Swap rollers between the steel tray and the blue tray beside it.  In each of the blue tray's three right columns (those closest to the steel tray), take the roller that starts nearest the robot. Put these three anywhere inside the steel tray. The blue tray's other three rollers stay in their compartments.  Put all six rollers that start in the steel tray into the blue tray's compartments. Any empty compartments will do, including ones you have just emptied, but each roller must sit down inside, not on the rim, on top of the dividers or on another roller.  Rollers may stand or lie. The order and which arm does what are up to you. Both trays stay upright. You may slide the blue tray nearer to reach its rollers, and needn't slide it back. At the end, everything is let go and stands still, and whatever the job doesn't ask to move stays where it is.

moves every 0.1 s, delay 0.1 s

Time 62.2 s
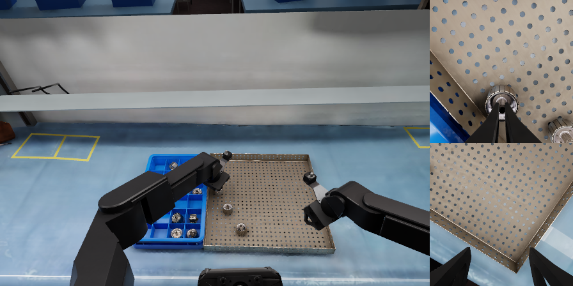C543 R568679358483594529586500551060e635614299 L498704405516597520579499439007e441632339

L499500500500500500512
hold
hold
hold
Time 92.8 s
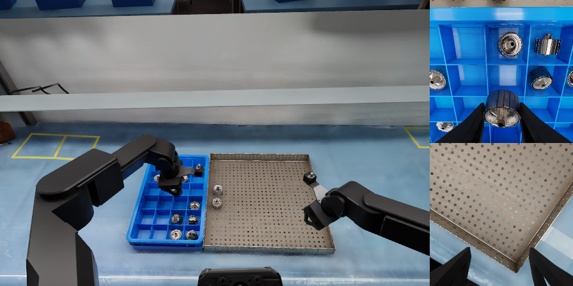C543 R568679358483594529586500551060e635614299 L464688389509600501497501400035e418612335

L506513498
L507510498
L507509498
L507509497
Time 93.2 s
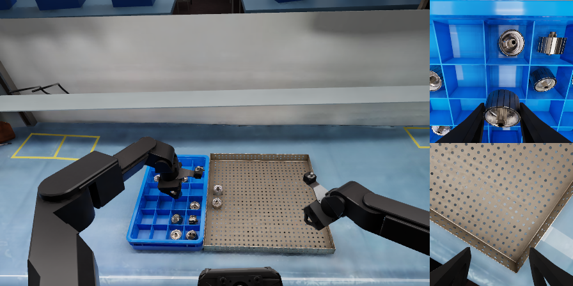C543 R568679358483594529586500551060e635614299 L463690390509600501497501400035e418613336

L507509497
L507509497
L505507497
L502503499
hold
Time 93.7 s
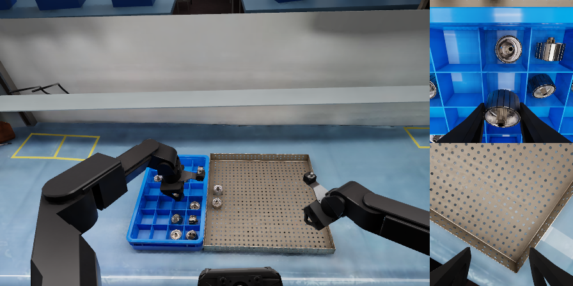C543 R568679358483594529586500551060e635614299 L465692389509600500497500400035e419615336

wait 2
L500506499
L500511497
L500518495
L501521496
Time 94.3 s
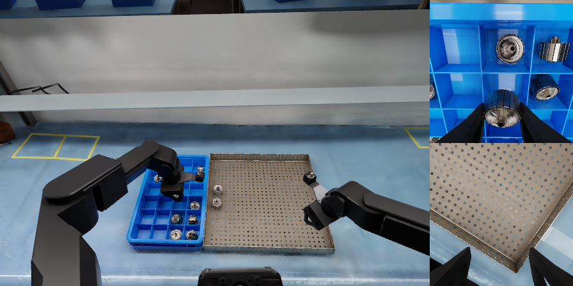C543 R568679358483594529586500551060e635614299 L464695389509600501497501400035e419616336

L502521498
L502521500
L501515500
L500511499
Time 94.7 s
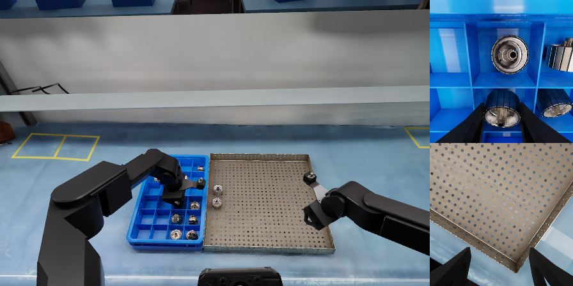C543 R568679358483594529586500551060e635614299 L465702388509600501496501400035e421620336

L499505500
hold
hold
hold
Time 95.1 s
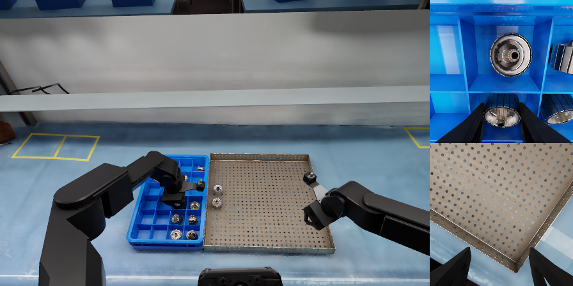C543 R568679358483594529586500551060e635614299 L464705388509600500497500400035e422622336

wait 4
L500500500500500500514
L500500500500500500505
hold
hold
hold
